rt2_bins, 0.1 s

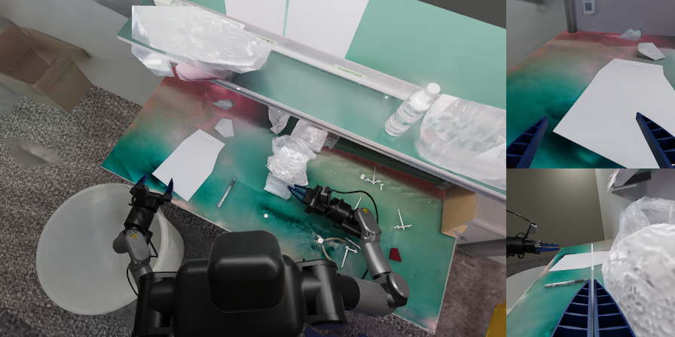R 347 -209 124, 53 84 8, 84 -51 -18, 2. L 434 321 75, 92 -26 -28, -26 -97 3, 102. Camera 57 -42 1172, 34 -2 -94, -7 -100 0

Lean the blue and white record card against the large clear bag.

0 129 128 127 128 128 128 255 128 128 128 128 128 128 0
